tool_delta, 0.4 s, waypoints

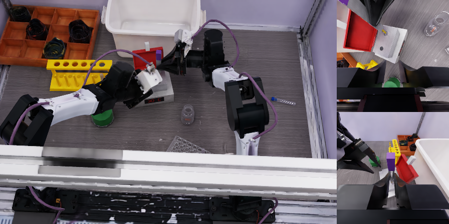R -21 1113 825, -99 7 11, 11 -1 99, 12. L -94 1172 756, 52 62 58, 49 34 -80, 39. Camera 1284, 0 87 50, 100 0 0

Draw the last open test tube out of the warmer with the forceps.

R481502503499498504488 L500500500500500500501
